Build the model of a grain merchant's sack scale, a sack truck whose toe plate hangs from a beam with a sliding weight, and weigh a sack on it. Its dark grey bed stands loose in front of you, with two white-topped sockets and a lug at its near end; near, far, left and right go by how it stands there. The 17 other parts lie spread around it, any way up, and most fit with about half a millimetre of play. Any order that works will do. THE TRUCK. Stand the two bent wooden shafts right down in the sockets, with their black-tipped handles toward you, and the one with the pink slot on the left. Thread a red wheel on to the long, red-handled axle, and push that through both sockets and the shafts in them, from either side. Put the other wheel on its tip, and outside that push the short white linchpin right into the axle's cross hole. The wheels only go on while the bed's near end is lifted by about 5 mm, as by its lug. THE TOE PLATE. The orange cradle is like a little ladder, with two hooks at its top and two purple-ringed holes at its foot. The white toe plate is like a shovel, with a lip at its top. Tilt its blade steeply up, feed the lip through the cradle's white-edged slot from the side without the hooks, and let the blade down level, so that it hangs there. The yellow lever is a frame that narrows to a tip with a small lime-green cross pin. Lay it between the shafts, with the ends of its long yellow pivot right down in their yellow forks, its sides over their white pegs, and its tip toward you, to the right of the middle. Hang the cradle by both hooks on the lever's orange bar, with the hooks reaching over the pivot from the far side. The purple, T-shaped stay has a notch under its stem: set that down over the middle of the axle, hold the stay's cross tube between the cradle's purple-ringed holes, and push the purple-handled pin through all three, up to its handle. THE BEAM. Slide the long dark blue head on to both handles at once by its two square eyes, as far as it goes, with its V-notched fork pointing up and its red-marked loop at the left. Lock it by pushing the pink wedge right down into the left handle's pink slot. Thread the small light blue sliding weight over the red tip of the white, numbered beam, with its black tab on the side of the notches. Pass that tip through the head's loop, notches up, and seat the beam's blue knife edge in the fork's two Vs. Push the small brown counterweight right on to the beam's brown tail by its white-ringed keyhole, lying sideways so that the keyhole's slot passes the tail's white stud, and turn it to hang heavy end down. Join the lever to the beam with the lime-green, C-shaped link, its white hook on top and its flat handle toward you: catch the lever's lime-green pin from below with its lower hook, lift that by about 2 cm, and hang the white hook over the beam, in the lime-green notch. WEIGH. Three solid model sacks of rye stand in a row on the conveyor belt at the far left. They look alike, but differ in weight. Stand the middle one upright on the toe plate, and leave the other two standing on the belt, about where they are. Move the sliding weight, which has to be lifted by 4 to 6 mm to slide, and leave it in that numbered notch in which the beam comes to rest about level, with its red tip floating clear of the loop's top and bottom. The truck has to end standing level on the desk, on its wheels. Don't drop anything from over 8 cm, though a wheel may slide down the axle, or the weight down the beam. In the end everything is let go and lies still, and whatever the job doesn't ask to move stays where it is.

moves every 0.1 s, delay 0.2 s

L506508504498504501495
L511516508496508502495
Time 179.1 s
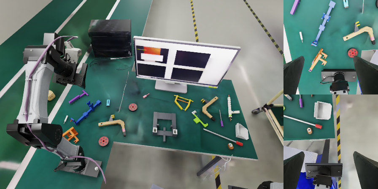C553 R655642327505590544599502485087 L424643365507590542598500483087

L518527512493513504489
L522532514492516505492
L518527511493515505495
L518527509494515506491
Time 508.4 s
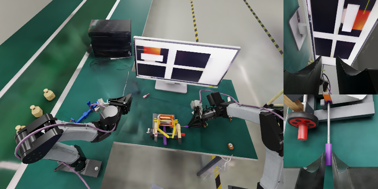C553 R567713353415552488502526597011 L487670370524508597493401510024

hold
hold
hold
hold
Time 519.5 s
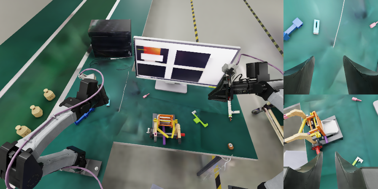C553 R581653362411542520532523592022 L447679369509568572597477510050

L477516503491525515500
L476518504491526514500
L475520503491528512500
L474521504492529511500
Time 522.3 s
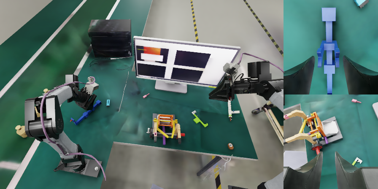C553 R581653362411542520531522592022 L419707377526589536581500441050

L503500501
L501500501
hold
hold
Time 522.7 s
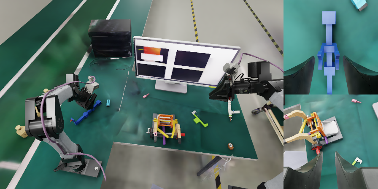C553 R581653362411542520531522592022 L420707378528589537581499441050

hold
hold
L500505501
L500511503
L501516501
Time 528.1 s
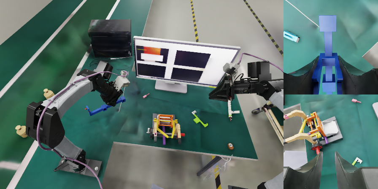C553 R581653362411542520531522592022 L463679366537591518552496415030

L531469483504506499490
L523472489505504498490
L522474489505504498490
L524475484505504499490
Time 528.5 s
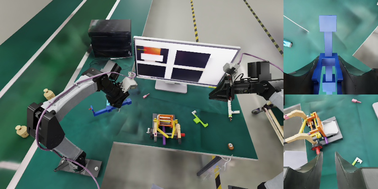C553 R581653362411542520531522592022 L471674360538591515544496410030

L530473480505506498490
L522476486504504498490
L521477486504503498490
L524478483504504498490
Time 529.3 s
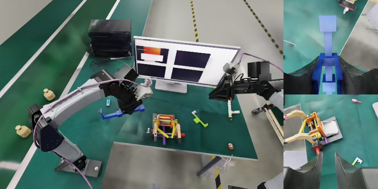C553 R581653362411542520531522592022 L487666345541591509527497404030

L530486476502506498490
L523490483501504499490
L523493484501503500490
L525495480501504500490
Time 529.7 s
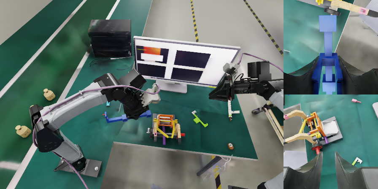C553 R581653362411542520531522592022 L494662337544590507519498402030

L530494474501505499490
L523495482501503499490
L522495482502503499490
L524496479502503499490
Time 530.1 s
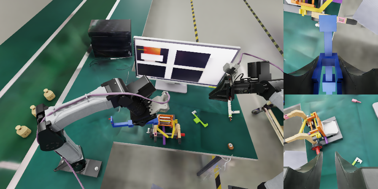C553 R581653362411542520531522592022 L501662329544590502511497401030

L529497472502505498490
L523497480501503498490
L523499481501502498490
L526500478501502497490
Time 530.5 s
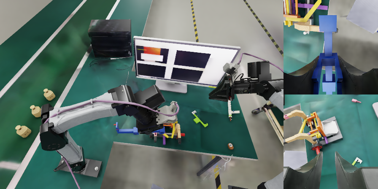C553 R581653362411542520531522592022 L508662318543590498501497400030

L530503471501504497490
L523502480501502498490
L524509486501501498490
L528515489502500497490
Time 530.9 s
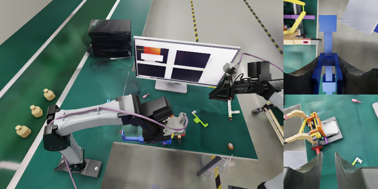C553 R581653362411542520531522592022 L514664308544590494494497400030

L530523485502501498490
L518522489
L512529497500498503490
L513530504500497502490
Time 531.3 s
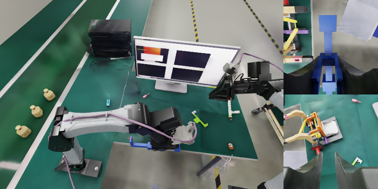C553 R581653362411542520531522592022 L522668303547588493491497400030

L513531506501497502490
L510531505501498503490
L506522505501498503490
L504514509501498502490
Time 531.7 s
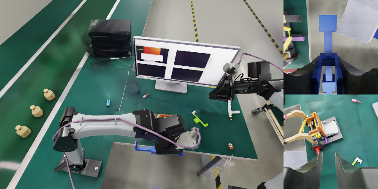C553 R581653362411542520531522592022 L527676303547588493491497400030

L503510513
L503509515
L502509517
L502509516
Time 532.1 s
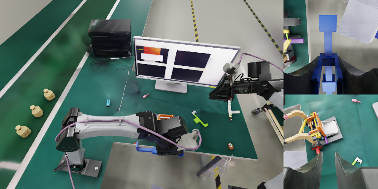C553 R581653362411542520531522592022 L527678304546588494492497400030

L503508514
L504508514
L504507512
L504505509
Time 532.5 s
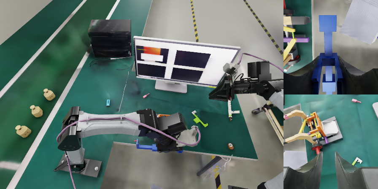C553 R581653362411542520531522592022 L527679308546589495494498400030

L504503505
L504503504
L504503504
L503503503
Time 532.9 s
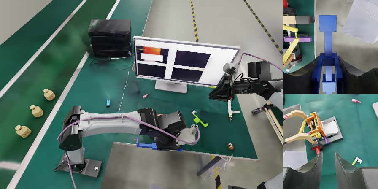C553 R581653362411542520531522592022 L528680309546589495493498400030

L502502502
hold
L501498501
L501498500
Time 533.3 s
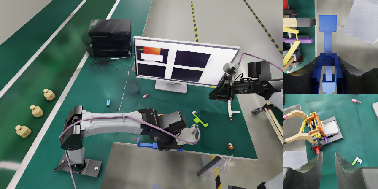C553 R581653362411542520531522592022 L528681310545589495493498400030

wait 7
L501499502
L500499504
L500499505500499500490
L501499506
L501499506500498500490
L501500507
L500501507
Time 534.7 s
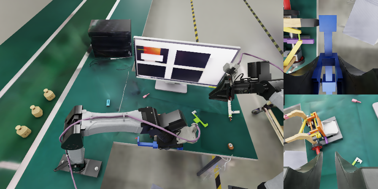C553 R581653362411542520531522592022 L528681311546589496494498400030

L500501507
L499500506
L500500503
L500499502
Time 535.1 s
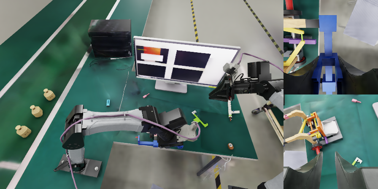C553 R581653362411542520531522592022 L529681313546589496495498400030

L500499502
L499499502
L499499502
L499500502
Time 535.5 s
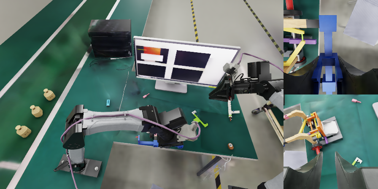C553 R581653362411542520531522592022 L529681313546589496495498400030

L500500502
hold
hold
hold
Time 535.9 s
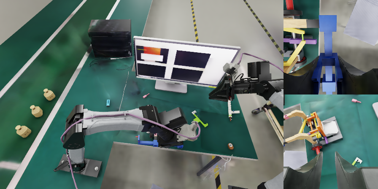C553 R581653362411542520531522592022 L529681313545589496495498400030

hold
L500499505
L500499510
L500499514500501500490
L500499516
L501499514
L501499515
L501499516
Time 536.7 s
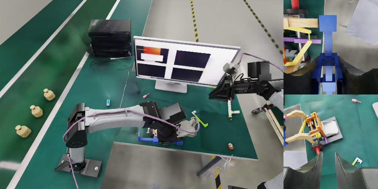C553 R581653362411542520531522592022 L529681317545589495495497400030

L501499518
L500500521503501499490
L500501523504501499490
L500503525505502500490
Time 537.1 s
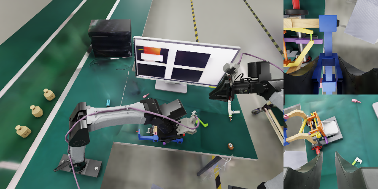C553 R581653362411542520531522592022 L529680319545589492494493400030

L500503527505501500490
L500504529506501500490
L500506531507501500490
L500507531508501501490
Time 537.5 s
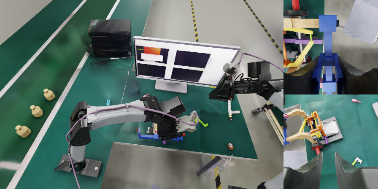C553 R581653362411542520531522592022 L529679320545588489494490401030

L500508530509501501490
L500509529509501501490
L500509529509501501490
L500509529509501501490
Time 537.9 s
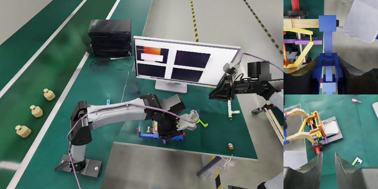C553 R581653362411542520531522592022 L529679320545588487494489401030

L500510528510501501490
L499510528510501501490
L499510528510501501490
L499510528510501501490
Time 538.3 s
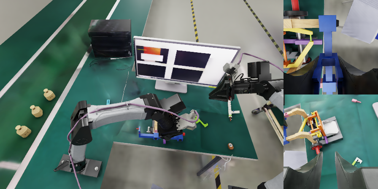C553 R581653362411542520531522592022 L529678321545588487493489401030

L499510528510501501490
L499510528510501501490
L499510528510501501490
L499510528510501501490
L499510528510501501490
L500500500500500500490
hold
L501500502
L500500503
L500501502503500500490
L500502501504501499490
L499503501505501499490
L498504500506501499490
L498504502506501499490
L497502505506501498490
L497500508505501498490
L496499510505501498490
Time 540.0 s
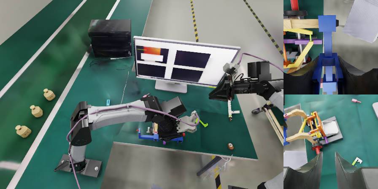C553 R581653362411542520531522592022 L529680319545589489493491401030

L497499511504501498490
L496499511504501498490
L497500512504501498490
L497500514504501498490
L498500515504501498490
L498499516505501498490
L497499517505501498490
L497499518505500498490
L497499518505501498490
L497500519505501498490
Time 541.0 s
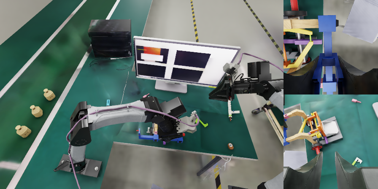C553 R581653362411542520531522592022 L529680319545589488492491401030

L498500519505501498490
L498500519505501499490
L498500518505500499490
L498499519505500498490
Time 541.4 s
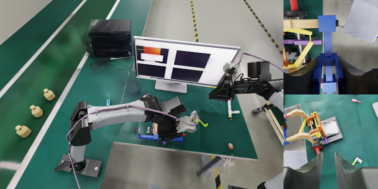C553 R581653362411542520531522592022 L529680319545588488492490401030

L498500519506500499490
L498500518506500499490
L498500518506500499490
L498500518506500499490
L498500519506500499490
L498500519506500499490
L498500518506500499490
L498500518506500499490
L498500518506500499490
L499500512505500499490
L500500506505500499490
L501500502504500500490
L500500502504500500490
L501500503505500499490
L500499504506500499490
L500499506505500499490
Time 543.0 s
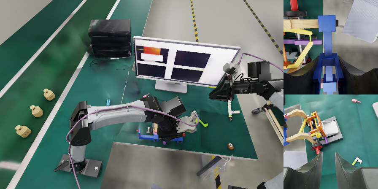C553 R581653362411542520531522592022 L529680319545589488492491401030

L499499508505500499490
L499499509505500499490
L499500509504500499490
L499500510504500499490
L499501511504500499490
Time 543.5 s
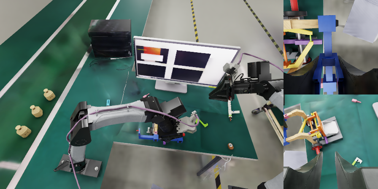C553 R581653362411542520531522592022 L529680319545589489492491401030

L500501512504499499490
L500501512504499499490
L500500513504499499490
L501499514504500499490
L500499514504500499490
L500498515505499499490
L500499516505499499490
L500499517505499499490
L500500517505499499490
L500499517505499499490
L500500517505499499490
L500499517505499499490
L500500517505499499490
L500500517505500499490
L500500517505500499490
L500500517505499499490
L500500516505499499490
L500500516505500499490
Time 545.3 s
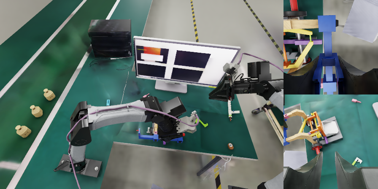C553 R581653362411542520531522592021 L529680319545589488491491401030

L500500516505500499490
L500500516505500499490
L500500516505500499490
L500500516505499499490
L500500516505500499490
L500500509505500499490
L501500503504500500490
L500500501504500500490
L501500503505500499490
L500499504506500500490
L499499506505500500490
L499499508505499500490
L499499508505500499490
L499499509505500499490
L498500509505499499490
L498501510505499499490
L499502510505499500490
L500502511505499500490
L501501512505499500490
L501501512505499500490
L501500513505499500490
L501499514505499500490
L500499514505499499490
L500498515505499499490
L500499516505499499490
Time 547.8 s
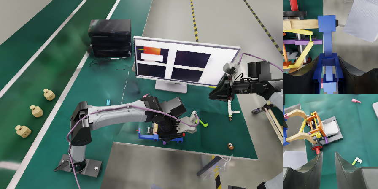C553 R581653362411542520531522592021 L529680319544589488491491401030

L500500517505499499490
L500500517505499499490
L500500516505499499490
L500500516505499499490
L500500516505499499490
L500500516505499499490
L500500516505499499490
L500500516505499499490
L500500516505499499490
L500500516505499499490
L500500516505499499490
L500500516505499499490
L500500516505499499490
L500500516505499499490
L500500509505500499490
L500500502504500500490
L500500501504500500490
L500499503505500500490
L500499504505500499490
L500499505505499499490
L499498507505499500490
L499499508505499500490
L499499508505499499490
L498499509505499499490
L497500509505499500490
L498501510505499500490
L499502510505499499490
L500502511505499500490
L500503511505499500490
L501502512505499500490
L501502512505499500490
L501501513505499500490
L502500513505499500490
L501499514505499500490
L500498514505499499490
L500498515505499499490
L499499515505499499490
L500500516505499499490
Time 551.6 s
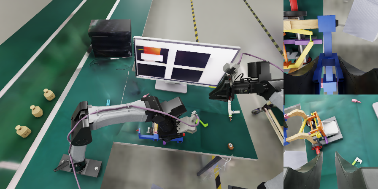C553 R581653362411542520531522592021 L529680319544589488491491401030

L500500517505499499490
L500500516505499499490
L500500516505499499490
L500500516505499499490
L500500516505499499490
L500500516505499499490
L500500516505499499490
L500500516505499499490
L500501516505499499490
L500501516505499499490
L500501516505499499490
L500501516505499499490
L500501516505499499490
L500501516505499499490
L500501513505499499490
L500501511505499499490
L500500508505499499490
L499501505505499499490
L499501503505499499490
L499501500505499499490
L499500501505499499490
L498499502504499499490
L498498503504499499490
L498498503504499499490
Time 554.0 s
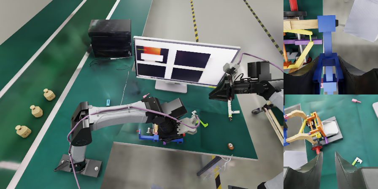C553 R581653362411542520531522592021 L529681319544589489491492401030

L498498503504499499490
L498498503504499499490
L498498503503499499490
L498497503503499499490
L498497503503499499490
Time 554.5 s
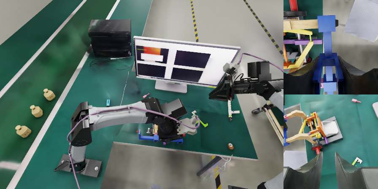C553 R581653362411542520531522592021 L529681319544589489491493401030

L498498503503499499490
L498497504503499499490
L498497503
L499497503
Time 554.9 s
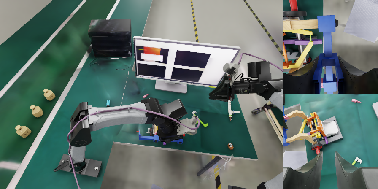C553 R581653362411542520531522592021 L529681319544589490491493401030

L499497503
L498497500
L499497494
L499497493497501499490
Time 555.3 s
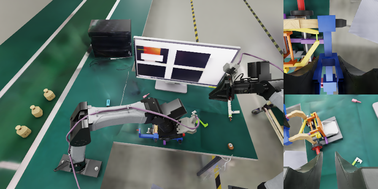C553 R581653362411542520531522592021 L529681321544589495492498400030

L499497493497501499490
L500499494497501499490
L501500496
L501500499
L501500501
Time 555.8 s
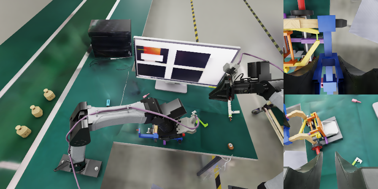C553 R581653362411542520531522592021 L529681321544589495492498400030

L501500503
L501500505
L501500507
L502500509
L502500510
